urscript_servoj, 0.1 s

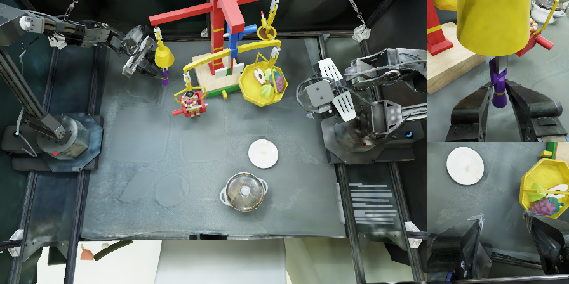R joints -8 -46 45 0 65 -30, 28 -255 219, 5 42 -91, 91 35 21, 52. L joints 66 20 33 -72 74 134, 210 157 94, -45 -81 -38, -89 44 12, 14. Camera -257 -3 828, 29 0 -96, -2 -100 0
servoj([-0.1379, -0.7988, 0.7875, 0.0051, 1.1319, -0.5183]) # right
rq_move(46) # right
servoj([1.1502, 0.3444, 0.5802, -1.2653, 1.2933, 2.3379]) # left
rq_move(198) # left

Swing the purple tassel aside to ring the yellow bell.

rq_move(47) # right
servoj([1.1717, 0.2649, 0.5783, -1.1125, 1.2815, 2.1335]) # left
rq_move(255) # left
